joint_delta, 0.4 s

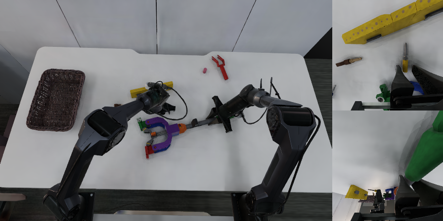R joints -2 123 -68 36 53 46, 337 -209 22, -12 51 -85, -96 -26 -2, 21. L joints -39 136 -98 13 52 -42, 388 40 18, 16 9 -98, -8 -99 -11, 35. Camera -9 15 903, 41 -3 -91, -1 -100 3

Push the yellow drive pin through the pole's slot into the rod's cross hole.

R500500500500500500479 L500500501500498500465
